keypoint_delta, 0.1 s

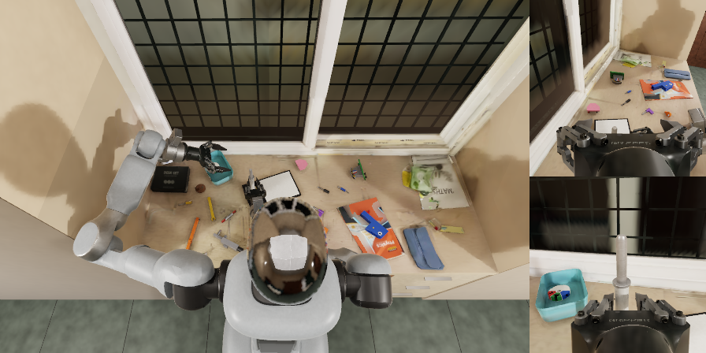R -77 1177 674, -16 34 93, 99 1 17, 32. L -156 965 642, 85 51 14, 21 -8 -97, 102. Camera 1309, -2 86 50, 100 2 0

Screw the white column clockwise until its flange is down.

R499500499493499499502500501 L500500500
